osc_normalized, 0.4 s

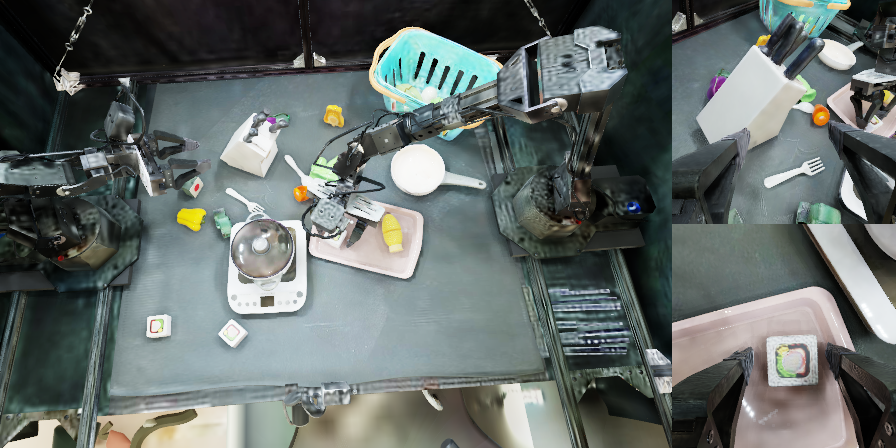R -21 -32 17, -44 27 -86, 53 85 -1, 57. L 116 216 144, 36 -87 -34, -83 -47 31, 62. Camera -300 -20 808, 36 -2 -93, -7 -100 -1

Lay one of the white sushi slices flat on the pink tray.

[0.039, -0.019, 0.144, -0.003, -0.012, -0.014, -0.88, 0.000, 0.000, 0.000, 0.000, 0.000, 0.000, -1.00]
